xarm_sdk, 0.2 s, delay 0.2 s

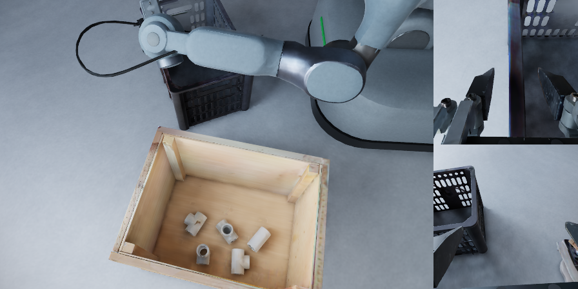R 302 -332 398, 79 21 -57, 27 -96 2, 101. L 542 57 216, 29 -64 -71, -91 -41 -1, 45. Camera 306 713 862, 5 -45 -89, -100 -6 -2
right.set_servo_cartesian([302.0, -331.7, 398.0, 178.2, -55.1, 17.2])
right.set_gripper_position(850)
left.set_servo_cartesian([541.7, 56.8, 216.4, -179.5, -44.8, -66.4])
left.set_gripper_position(378)

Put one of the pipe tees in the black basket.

left.set_servo_cartesian([539.9, 59.0, 223.1, -179.5, -44.8, -66.4])
left.set_gripper_position(405)
